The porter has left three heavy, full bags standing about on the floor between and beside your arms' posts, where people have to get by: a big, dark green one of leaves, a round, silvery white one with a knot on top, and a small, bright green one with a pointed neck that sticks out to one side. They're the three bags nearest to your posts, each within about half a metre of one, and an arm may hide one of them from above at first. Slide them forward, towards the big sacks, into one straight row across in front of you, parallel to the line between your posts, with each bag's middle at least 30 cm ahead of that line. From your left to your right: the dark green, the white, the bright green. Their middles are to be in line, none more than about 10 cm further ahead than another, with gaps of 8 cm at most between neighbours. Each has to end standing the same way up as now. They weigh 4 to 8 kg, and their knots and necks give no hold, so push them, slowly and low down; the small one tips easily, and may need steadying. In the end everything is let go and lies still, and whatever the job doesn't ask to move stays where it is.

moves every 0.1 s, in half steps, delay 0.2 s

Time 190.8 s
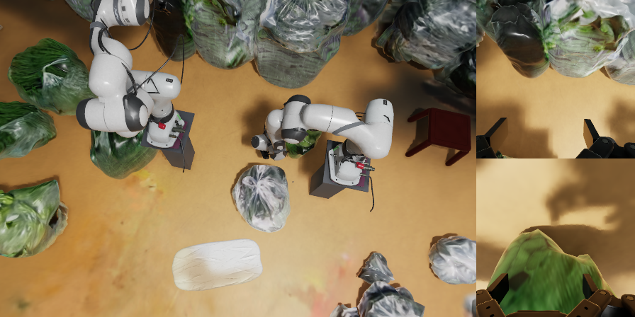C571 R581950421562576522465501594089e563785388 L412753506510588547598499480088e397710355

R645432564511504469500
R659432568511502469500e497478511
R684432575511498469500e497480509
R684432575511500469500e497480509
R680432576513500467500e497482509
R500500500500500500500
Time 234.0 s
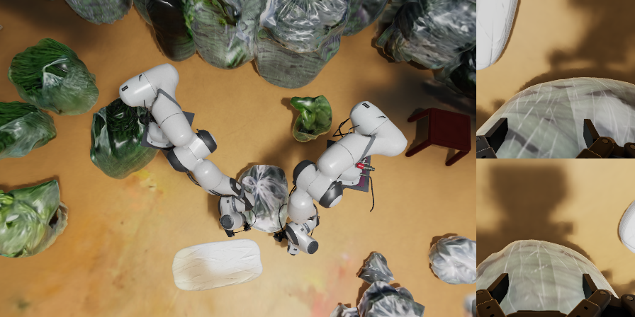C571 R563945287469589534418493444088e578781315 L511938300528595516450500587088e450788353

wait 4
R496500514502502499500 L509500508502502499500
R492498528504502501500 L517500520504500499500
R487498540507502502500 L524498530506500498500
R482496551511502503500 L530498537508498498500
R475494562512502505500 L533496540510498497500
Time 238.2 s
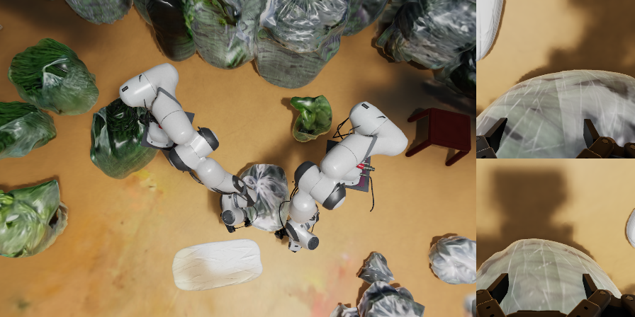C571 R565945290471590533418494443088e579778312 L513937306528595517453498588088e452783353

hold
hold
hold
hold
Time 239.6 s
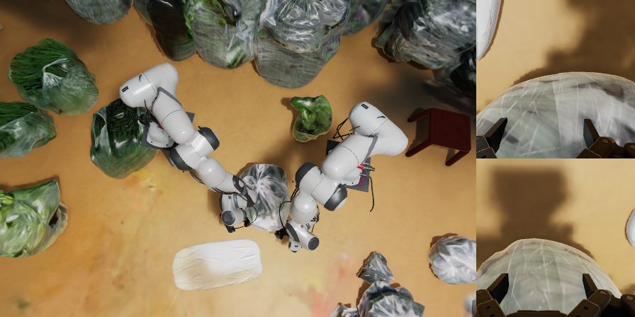C571 R565945290470590533418494443088e580778311 L511938306526595519451496587088e453784354

R496500514502502501500 L513528496499500496500
R492498528505504503500 L521520508
R487496540507504504500 L527516519503498497500
R485494553509506503500 L532516530505496496500
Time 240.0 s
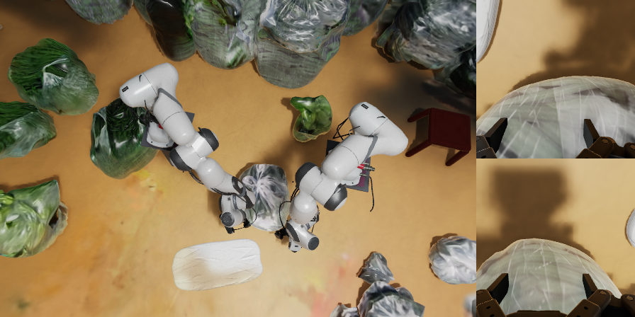C571 R565945290470590533418494443088e580778311 L511940306527594519451497587088e452788354

R480492565512508505500 L540516540507494496500
R478490578514510506500e496488501 L545516551509494495500
R474488592517512507500e494486502 L552514561511492495500
R469486604519514509500 L557514570513490494500
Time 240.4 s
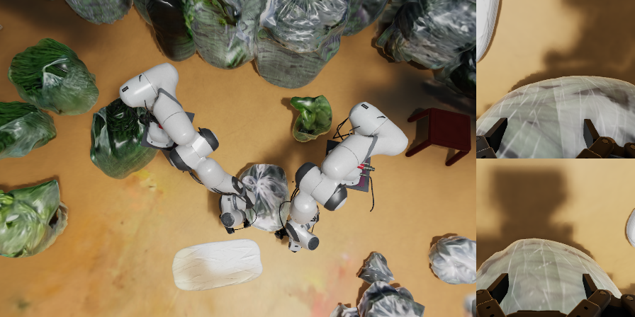C571 R565945290471590533418494443088e580777311 L511940306527594519451496587088e452788355

R470486607519512509500 L558514574511490495500
R471486609519512509500 L557514577511492495500
R472486613519512509500 L558514580511492495500
R471486616519512509500 L559514582511492495500
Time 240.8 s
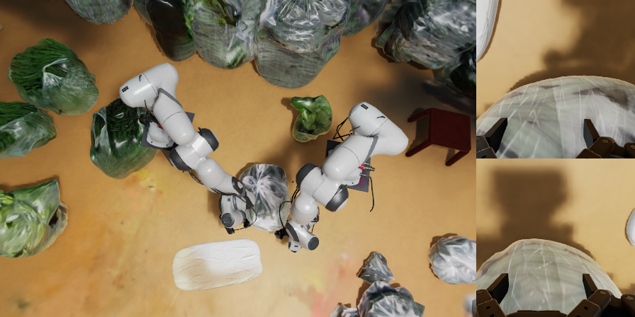C571 R565945290471590533418494443088e581777311 L511940306527594520451496587088e452788355

R472486621519512509500 L558514587511492495500
R474486625521512508500 L559514591511490495500
R473484630522512510500 L558514595511490495500
R474484634522512510500 L560514599511490495500
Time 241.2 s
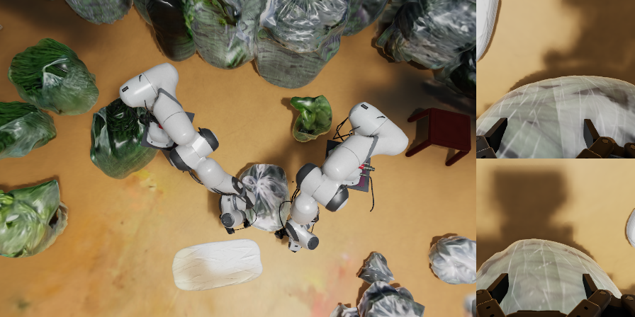C571 R565945290471590532418494443088e581777310 L511940306527594520451496587088e452788355

R475484637522512510500 L559514603511490495500
R475484642522514510500 L560514607511490495500
R475484642522514510500 L560514607511490495500
R474484640522514510500 L560514607513490494500
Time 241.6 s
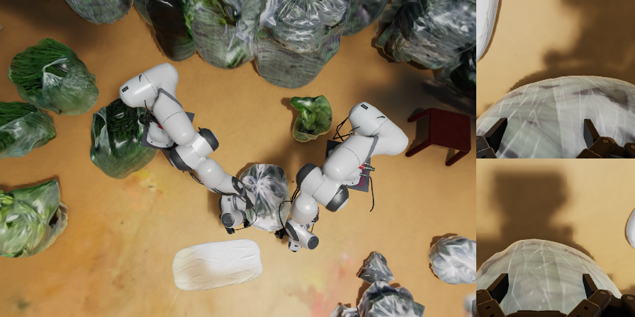C571 R565945290471590532418494442089e581777310 L511940306527594519451496587088e452788355

R473484644522514510500 L559514611513490494500
R473486642522514512500 L559514611513490494500e528500523
R473486642522514512500 L559514611513490494500e528500523
R472486640522514512500 L557514610513490494500
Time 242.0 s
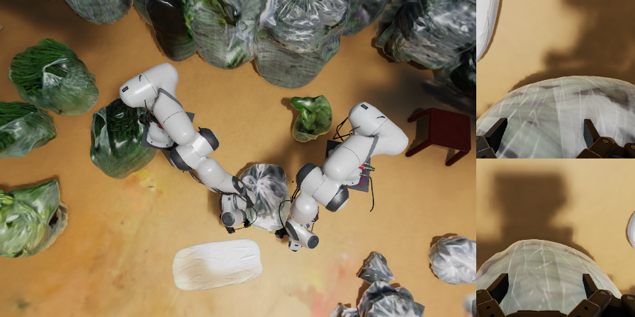C571 R566945291472591531419495442089e581776310 L511940306527595519451497587089e452788355

R471486639522516512500 L557514610513490496500
R470486639522516512500 L556514608513490496500
R470486639522516512500 L556514608515490495500
R470486639522516512500 L556514608515490495500
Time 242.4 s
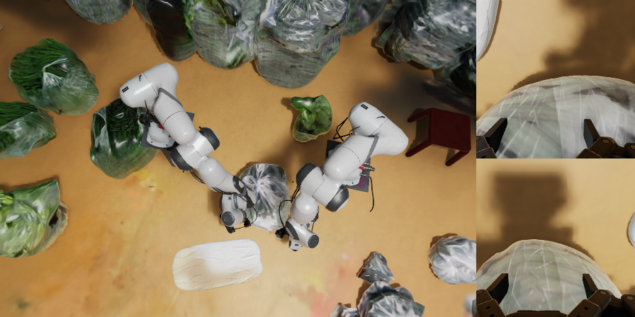C571 R566945291472591531419495442089e581776310 L512940306527595518451497587089e453787355

R470486639522516512500 L556514608515490495500
R470486639522516512500 L556514608515490495500
R470486639522516512500 L556514608515490495500
R470486639522516512500 L556514608515490495500
R470486639522516512500 L556514608515490495500
R470486639522516512500 L556514608515490495500
R500500500500500500500 L500500500500500500500
hold
R500500500
hold
R495498516502502501500 L510498514502498499500
R489494531507504502500 L521494527506496498500
R485492546510506505500 L531492539507494496500
R480488558512508507500 L538490549509492495500
R479488561512508507500 L539490551511492495500
R477486570514510506500 L545488559511492495500
R475484577515510508500 L549488564513492494500
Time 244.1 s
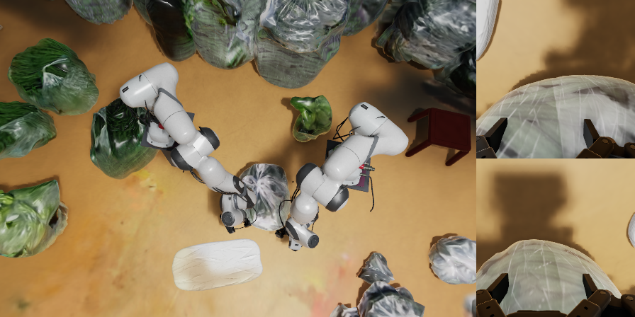C571 R566945291472591531419495442088e581776310 L512940306527594519451497587088e453787355

R473484584517512507500 L552488568513490494500
R471482589517512509500 L556488573514490491500
R469482591517512509500 L558488574514490491500
R470482593517512509500 L559488576512490492500
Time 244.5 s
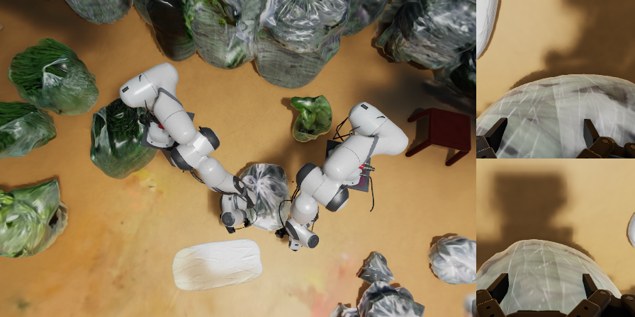C571 R566945291472591531419495442088e581776310 L512939306527594520450496587088e453787355

R471482595517512509500 L560488578512490492500
R471482597517512509500 L558490580512490492500
R472482599517512509500 L559490582512490492500
R472482601517512509500 L559490582512490492500
R473482604517512509500 L559492584512490492500
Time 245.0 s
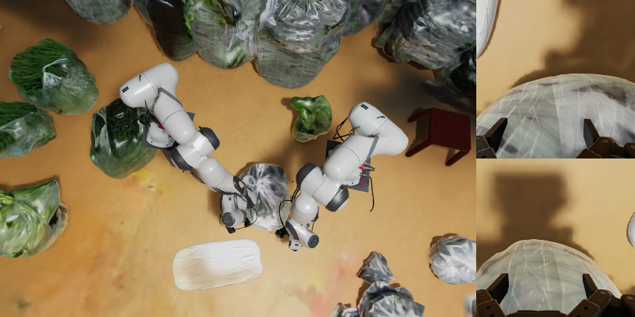C571 R566945291472591531419495442088e581776310 L512939307527594520450496587088e453786355

R472482605517512509500 L560492586512490492500
R472482605517512509500 L560494586512490492500
R472482607517512509500 L560494586512490492500
R472482607517512509500 L560494586512492492500
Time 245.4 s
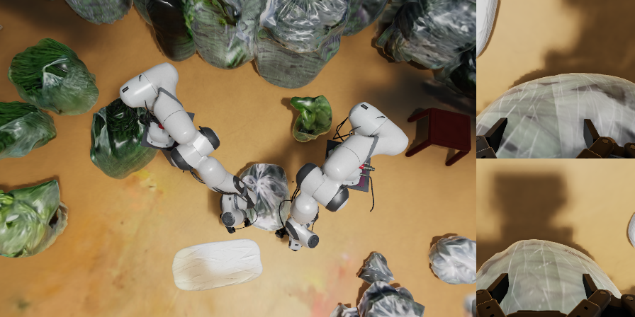C571 R566945291472591531419495442088e581776310 L512939307527594520450496587088e453786355

R472482607517512509500 L560494586512492492500
R472482607517512509500 L560494586512492492500
R472482607517512509500 L560496586512490492500
R472482607517512509500 L560496586512490492500
R472482607517512509500 L560496586512490492500
R472482607517512509500 L560496586512490492500
R472482607517512509500 L560496586512490492500
R472482607517512509500 L560496586512490492500
R472476607517512509500 L560496586512490492500
R470472607517512509500 L562494588512492492500
R470468607517512509500 L562494588512492492500
R469462610517512509500 L563494589512492492500
R467458611517512509500 L566494591512490492500
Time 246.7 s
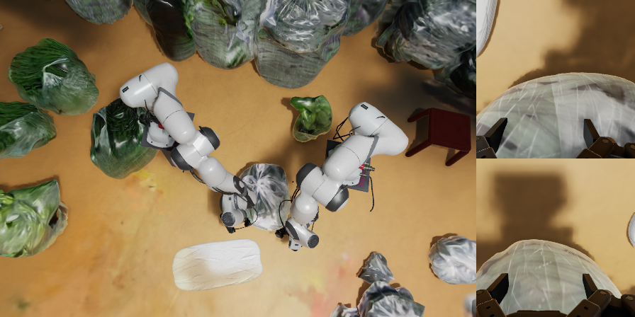C571 R566945291472591531419495442088e581776310 L512938307527594520450496587088e453785355

R467454611518512511500 L566494591512492492500
R465456611518512511500 L564494591512492492500
R463456610518512511500 L562496592512492492500
R461458610519512513500 L560496593512492492500
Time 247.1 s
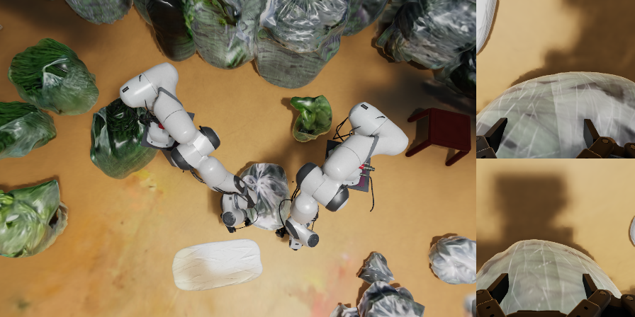C571 R567944292473591531419496441088e581775310 L513938308527594521450495586088e454785355

R459458611519514513500 L558498593512492492500
R457458612519514513500 L557498596512492492500
R457458614517514514500 L557500598510492493500
R456460616517514514500 L555500598510492493500
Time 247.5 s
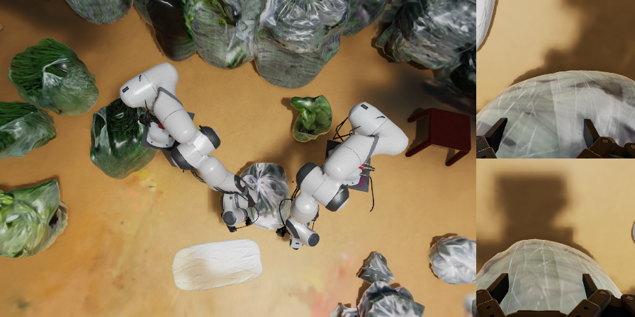C571 R568944293473591531419496441088e581775310 L513938308527594521450496586088e454784355

R455460618517514514500 L556500600512492492500
R455460620519514513500 L555500603513492494500
R454460623519514515500 L553500605513492494500
R455460625519514515500 L554502607513490494500
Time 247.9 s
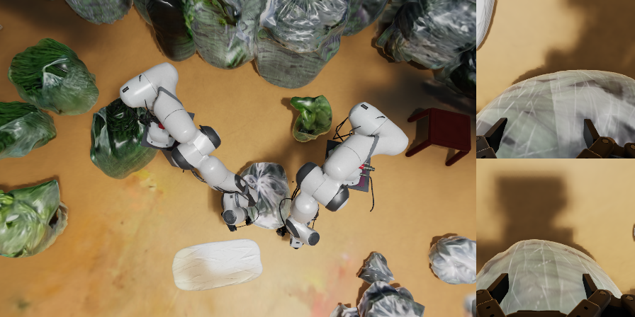C571 R568944294473591531419496441088e580774310 L514937309527594520450496587088e455783355

R453460627519514515500 L552502609513490494500
R454460629519514515500 L553502611513490494500
R452460630519514515500 L552504614515490493500
R452460630519514515500 L552504614515490493500
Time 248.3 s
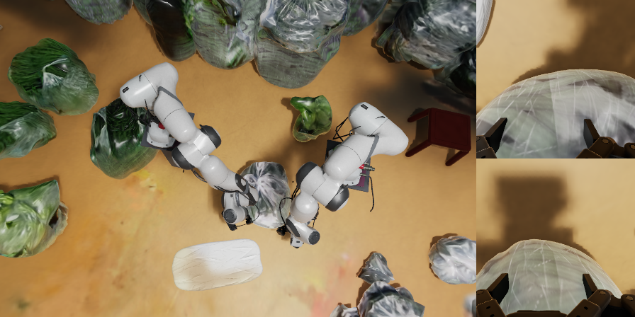C571 R569944295473591531420496441088e580774310 L514937310527594519450497587088e455783355

R452460630519516515500 L552504614515490493500
R450460630519516515500 L550504614513492494500
R450462628519516515500 L549506613513492494500
R450462630519516515500 L549506613513490494500
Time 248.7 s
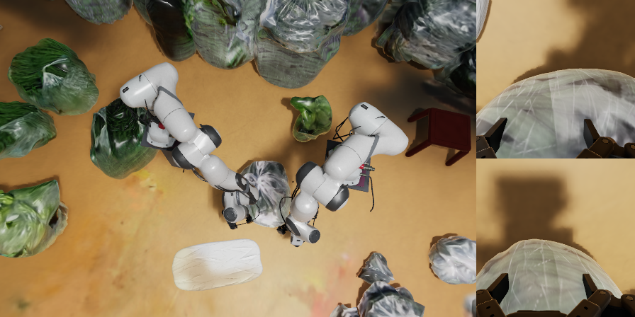C571 R569944296473591531420496441088e580773311 L515937312527594520450497587089e455782355

R450462628519514515500 L549506611515490493500
R450462630519514515500 L549506613515490493500e525494520
R450462628519516515500 L549506611515490493500e525496520
R450462630519516515500 L549506613515488495500
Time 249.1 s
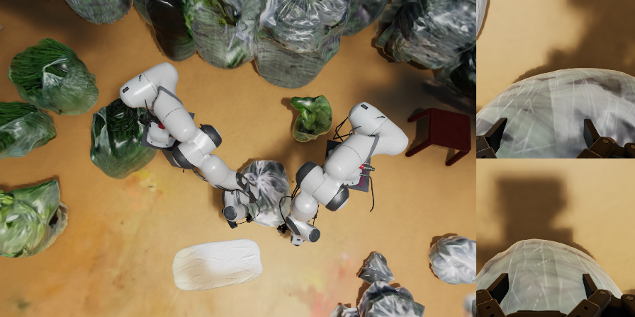C571 R569943297473591530420496441088e580773311 L515937313528594519451497587089e456781355

R449462627519516515500 L547508611513488496500
R450462628519516515500 L547508613513488496500
R449462627519516515500 L547508611513488496500
R448462629519516515500 L547508613515488495500
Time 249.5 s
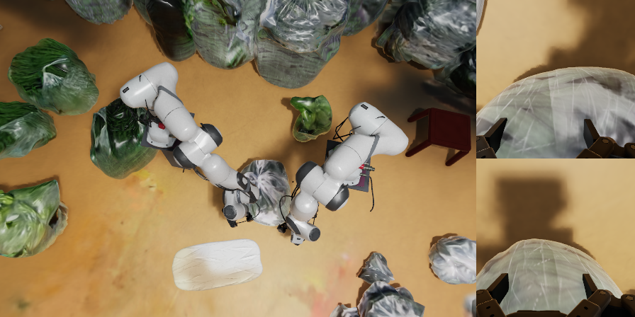C571 R569943298473591531420496441088e580773311 L515936314528594519451497587089e457780356

R448462629519516515500 L547508611515488495500
R449462627519516515500 L547508611515488495500
R448462629519516515500 L545508614515488495500
R447464627519516515500 L547508611515488495500
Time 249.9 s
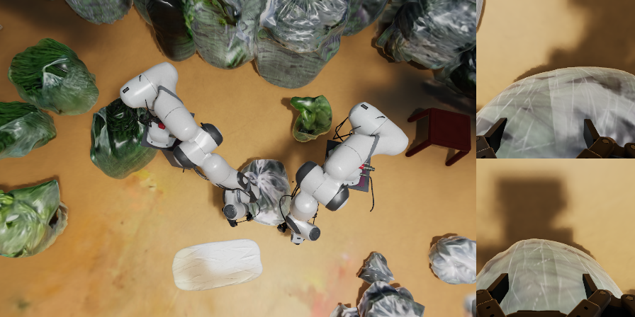C571 R570943299474591531420497441088e580773311 L516936315528594519451497587089e457780356

R448464631519516515500 L545510614515490495500
R448464629519514515500 L545510612513490496500
R447464627519514515500 L545510612513490496500
R448464629519516515500 L545510614513490496500
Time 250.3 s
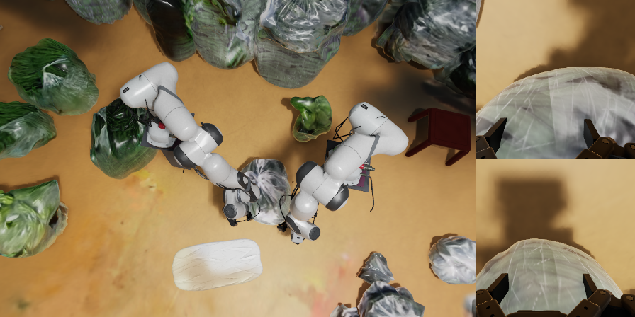C571 R570943300474591531420497441088e580772311 L516936315528594519451497587089e457780356

R448464629519516515500 L545510612515490495500
R448464631519516515500 L545510614515490495500
R448464629519516515500 L545512612515490495500
R448464631519514515500 L545512614515490495500
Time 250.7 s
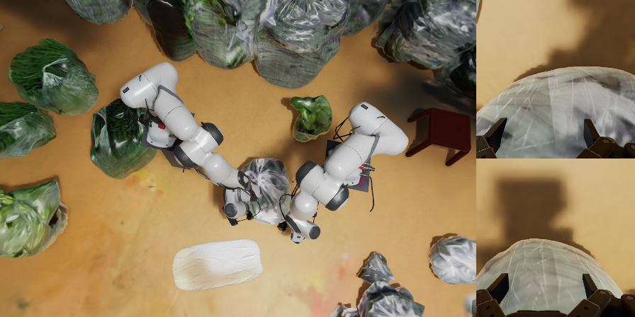C571 R570943301474591531420497441088e580772311 L516936316528594519451497587089e458779356

R448464629519514515500 L545512612515490495500
R447464627519516515500 L545512612513490496500
R448464631519516515500 L543512614513490496500
R448464629519516515500 L543512614513490496500
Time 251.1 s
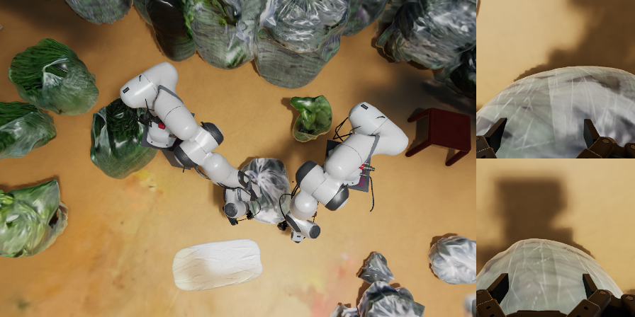C571 R570943301474592530420497441088e580772311 L516936317528594519451497587089e458779356

R448464629519516515500 L543512612515490495500
R447466627519516515500 L545512612515490495500
R448466631519516515500 L543512614515490495500
R448466629519516515500 L543512614515490495500
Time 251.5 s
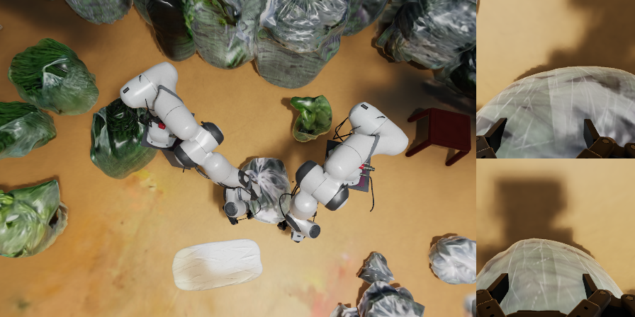C571 R570943302474592530420497441088e579772311 L516936317528594519451497587089e458779356

R448466629519516515500 L543512612515490495500
R448466629519516515500 L543512612515490495500
R447466627519516515500 L545512612515490495500
R448466631519516515500 L543512614515490495500
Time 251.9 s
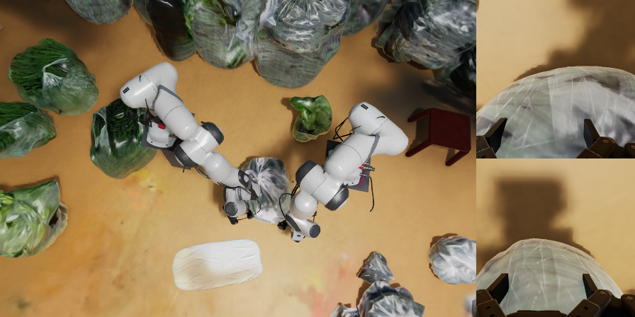C571 R570943302474592530420497441088e579772311 L516936318528594519451497587089e458778356

R448466631519516515500 L543512614515490495500
R448466631519516515500 L543512614515490495500e524502522
R448466631519516515500 L543512614515490495500e524502522
R448466629519516515500 L543514612515488495500
R447466627519516515500 L542514610515488495500
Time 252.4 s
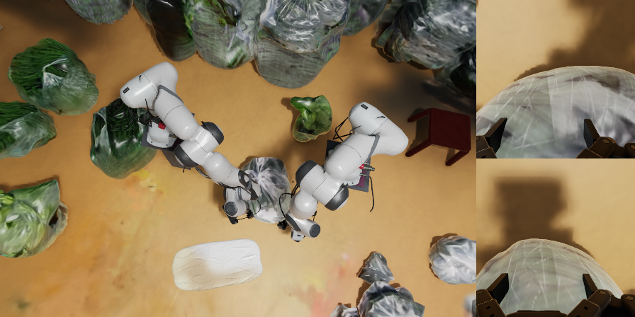C571 R570943303474592530420496441088e579772311 L516936318529594519451497587089e458778356

R448466631519516515500e481470519 L543514614515488495500
R448466631519516515500e481470519 L543514612515488495500
R448466631520514517500 L543514612515488495500
R448466631520514517500 L543514612515488495500
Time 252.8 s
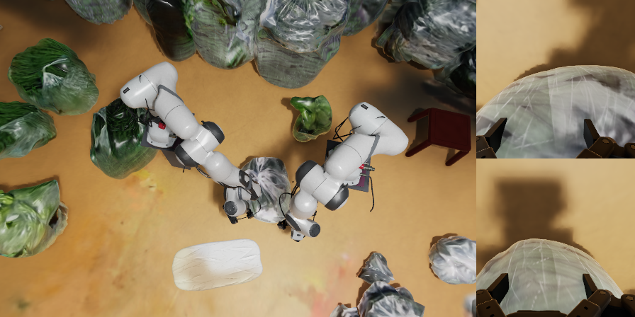C571 R570943303474592530419497441088e579772311 L516936318529594519451498587089e459778357

R448466631522514516500 L543514612515488495500
R448466629522514516500 L543514612515488495500
R448466629522514516500 L543514612515488495500
R448466629522514516500 L543514612515488495500
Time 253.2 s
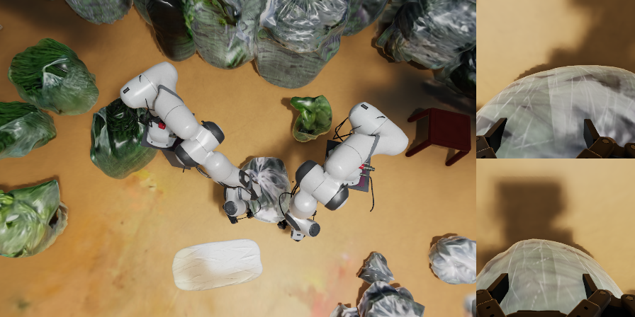C571 R570943303474592529420496441088e579772311 L516936318529594519451498587088e459778357

R448466629522514516500 L543514612515488495500
R448466629522514516500 L543514612515488495500
R448466629522514516500 L543514612515488495500
R448466629522514516500 L543514612515488495500
R448466629522514516500 L543514612515488495500
R448466629522514516500 L543514612515488495500
R500500500500500500500 L500500500500500500500
hold
R500500500
hold
R506512486503508497500 L492508488498494499500
R511522474508518493500 L483516472496490499500
R514538471514528490500 L480530462491484499500
R517554468517534486500 L481542453489480497500
R516562478516534485500 L492556461484474496500
R512566492514534483500 L501568470482470497500
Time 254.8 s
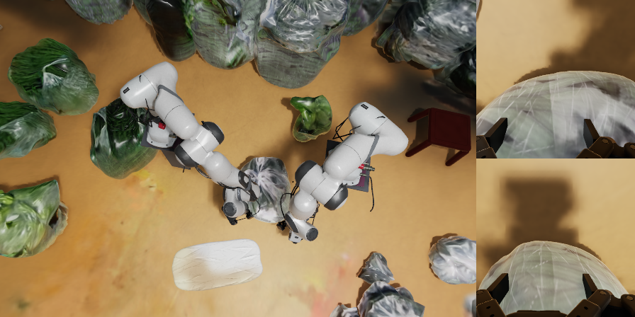C571 R571945301481591537413501451088e579775312 L514937316528594518445500584088e458780357

R507560502512530484500 L509568481484474496500
R504552505509524487500 L515562487484478496500
R502536508507516489500e502550520 L515548487489486497500
R505526511506510494500e504534511 L515534487491492497500
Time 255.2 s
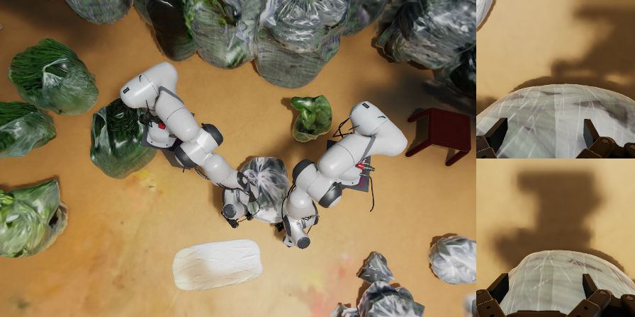C571 R571951300492589544406509466088e578783316 L513943314526595517435505576088e457786358

R506518513507504496500 L515528493493494498500
R507514515507500496500 L514524498496496499500
R501508529510500497500 L519524513498496499500
R496504541512502498500 L523524526499494498500
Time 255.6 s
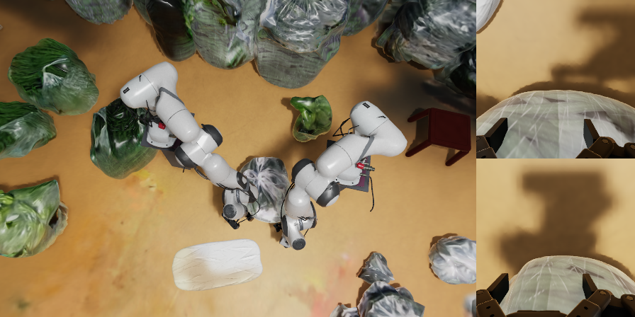C571 R571953300495590544405510470088e578786317 L514945313527595515433507574088e456789359

R491498553516502499500 L529522539504494499500
R488496562519504500500 L532522551506494498500
R488494564519504500500 L533524553506494498500
R484492572521504502500e501498498 L535524560508492498500
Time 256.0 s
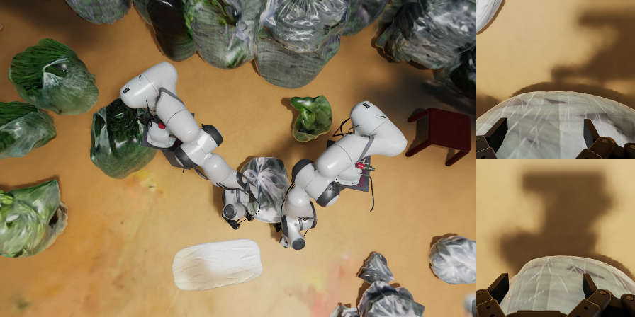C571 R571953300496590544405510470088e578786317 L513945312526595515432507573088e456789359

R482490579522504504500e503496495 L538524568510492497500
R480488584524504503500 L539524574510490497500
R479488588525504505500 L540526576511490496500
R476486593525504505500 L542526581511490496500
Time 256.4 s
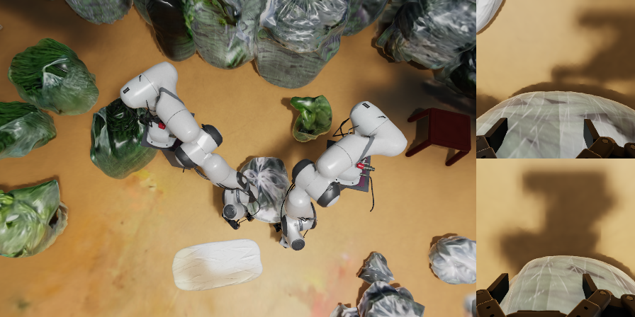C571 R571953300496589545405511471088e578786317 L513945312526595515432507573088e456789359

R476484597526504504500 L543526587513490496500
R473482602526504504500 L547526592513488496500
R472482605526504504500 L548526594513488496500
R472482605526504504500e498488499 L548526594513488496500
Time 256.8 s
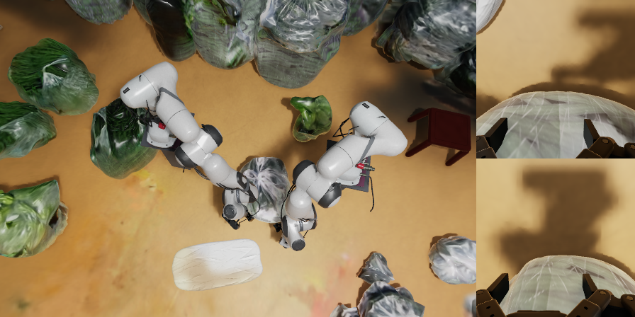C571 R571953300496589545405511471088e579786316 L513945312526595515432507573088e456789359

R472482605526504504500e498488499 L548526594513488496500
R472482605526504504500 L548526594513488496500
R472482605527504506500 L548526594513488496500
R472482605526504504500 L548526594513488496500
R472482605526504504500 L548526594513488496500
